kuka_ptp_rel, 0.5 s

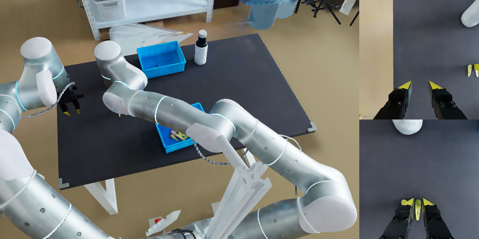R joints 45 -104 -27 32 -4 12 46, 682 218 16, 0 0 -100, 2 -100 0, 16. L joints -15 -36 35 82 27 29 0, 654 433 101, -1 0 -100, 0 -100 0, 33. Camera -108 146 1091, 52 -13 -85, -25 -97 0

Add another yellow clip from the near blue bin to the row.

R: PTP_REL {A1 0.97, A2 1.83, A3 0.70, A4 -1.28, A5 -0.26, A6 -3.46, A7 -1.39}
R: GRIP(16.4)
L: GRIP(33.7)
